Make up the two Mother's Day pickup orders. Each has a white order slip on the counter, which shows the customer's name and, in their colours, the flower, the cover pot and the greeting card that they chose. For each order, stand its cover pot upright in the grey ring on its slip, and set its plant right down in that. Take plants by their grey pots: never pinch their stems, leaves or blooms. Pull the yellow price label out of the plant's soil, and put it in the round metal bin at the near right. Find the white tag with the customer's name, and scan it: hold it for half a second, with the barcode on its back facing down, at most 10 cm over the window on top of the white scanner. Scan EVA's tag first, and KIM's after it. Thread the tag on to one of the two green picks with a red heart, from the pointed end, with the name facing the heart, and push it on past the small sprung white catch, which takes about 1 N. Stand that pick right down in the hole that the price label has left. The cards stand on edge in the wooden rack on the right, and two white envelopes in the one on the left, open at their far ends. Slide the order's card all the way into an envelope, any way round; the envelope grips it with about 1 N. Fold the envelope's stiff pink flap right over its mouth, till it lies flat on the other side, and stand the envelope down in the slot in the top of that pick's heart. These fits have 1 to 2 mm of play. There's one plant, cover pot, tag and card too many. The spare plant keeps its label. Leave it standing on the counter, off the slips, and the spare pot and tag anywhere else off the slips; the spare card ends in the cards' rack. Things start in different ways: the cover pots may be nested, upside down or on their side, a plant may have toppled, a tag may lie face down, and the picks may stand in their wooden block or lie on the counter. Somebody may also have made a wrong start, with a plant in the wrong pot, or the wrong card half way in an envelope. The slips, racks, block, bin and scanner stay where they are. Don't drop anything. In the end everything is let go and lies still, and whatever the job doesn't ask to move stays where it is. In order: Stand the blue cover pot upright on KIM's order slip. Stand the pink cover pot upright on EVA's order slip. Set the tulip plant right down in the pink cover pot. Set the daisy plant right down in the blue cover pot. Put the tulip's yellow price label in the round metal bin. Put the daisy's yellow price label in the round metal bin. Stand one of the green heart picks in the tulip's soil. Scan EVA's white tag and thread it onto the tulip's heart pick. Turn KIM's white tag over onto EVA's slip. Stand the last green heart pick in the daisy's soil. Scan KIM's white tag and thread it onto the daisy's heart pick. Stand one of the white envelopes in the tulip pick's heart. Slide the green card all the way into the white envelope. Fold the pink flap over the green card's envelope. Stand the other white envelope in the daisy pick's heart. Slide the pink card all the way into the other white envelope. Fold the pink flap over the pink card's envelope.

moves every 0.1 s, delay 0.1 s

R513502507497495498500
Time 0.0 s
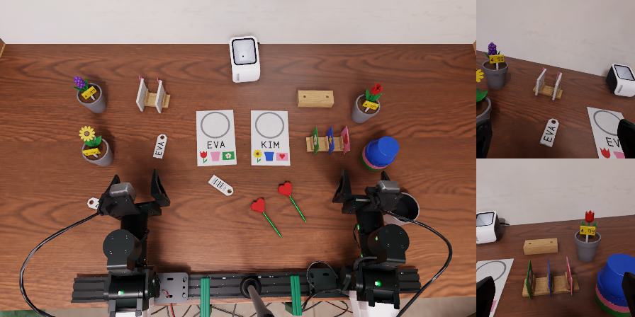C571 R579684306504511599600505495092 L447683306494511599598483508092

R525504514493491496500
R522508515491486496500
R510502516493477496500
R512489519498475494500
R518488521498476492500
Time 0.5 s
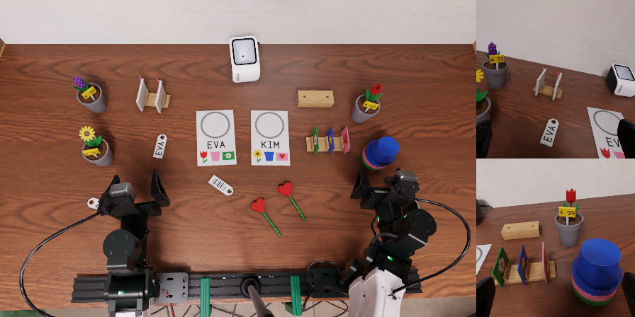C571 R594692311502525597600506496092 L447683306494511599598483508092

R509487515501480492500
R514484515502481490500
R523486516500481491500
R532489518499482491500
R522486515503485489500
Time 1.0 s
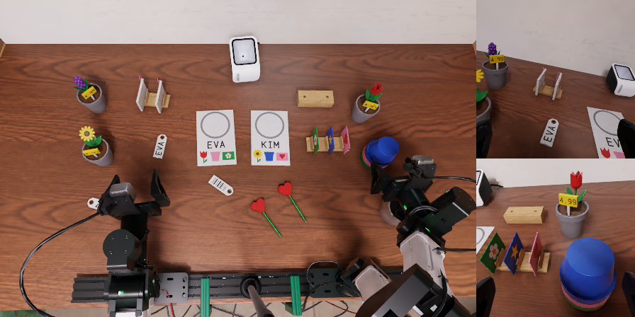C571 R603695316483537591599510514092 L447683306494511599598483508092

R516489516504485488500
R512495517502485490500
R514498518501486491500
R513496516503488491500
R511493514504490492500
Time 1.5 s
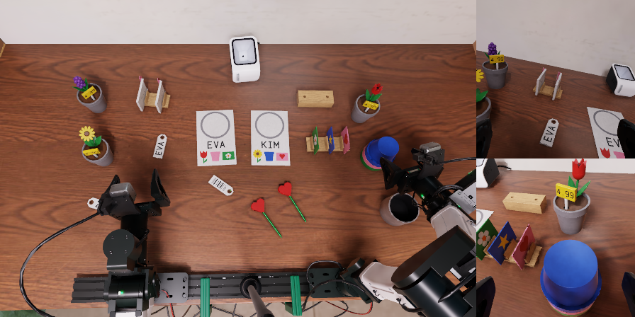C571 R609698322471544585595507529092 L447683306494511599598483508092

R506494511505493493500
R503495510505496495500
R501497509505497496500
R499500508504498498500
R497503507502498500500
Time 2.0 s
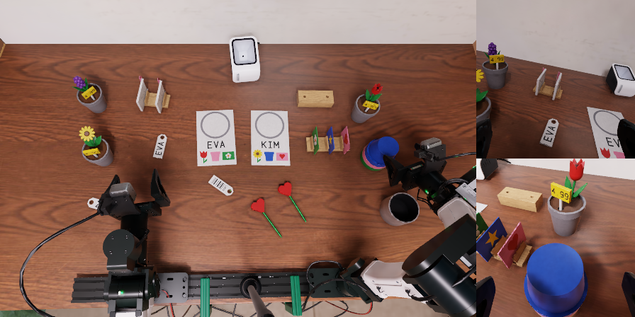C571 R612699324470544585594501533092 L447683306494511599598483508092

R494506505
R494506503
R495503502
R496501502
R496501502
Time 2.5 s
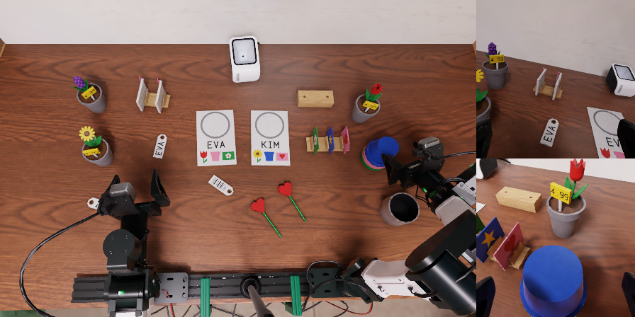C571 R612701326470543585594499534092 L447683306494511599598483508092

R496501502
R496501502
R497501501
R498500500
hold
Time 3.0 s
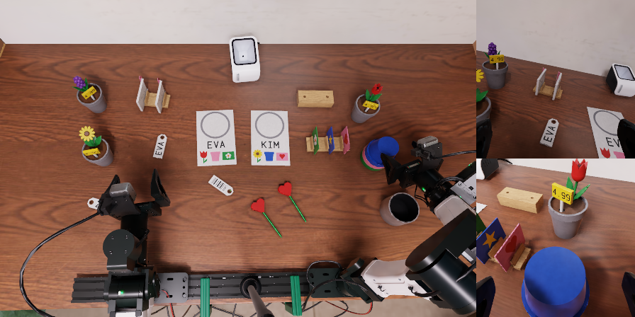C571 R611701326469543585594500534092 L447683306494511599598483508092

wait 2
R497507505
R495512509
R494517509
R496516507
R499513506
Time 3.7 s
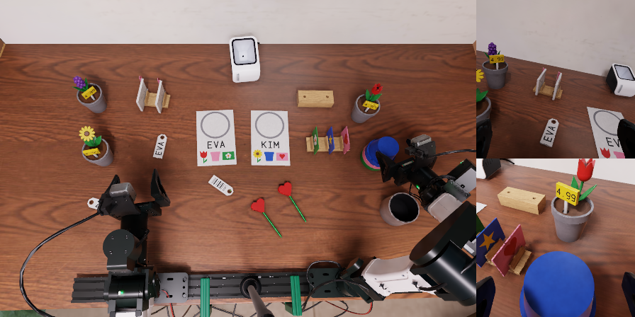C571 R609704329467541585593499537092 L447683306494511599598483508092

R500511505
R500511505
R501510505
R501510504499502500500
R501509504
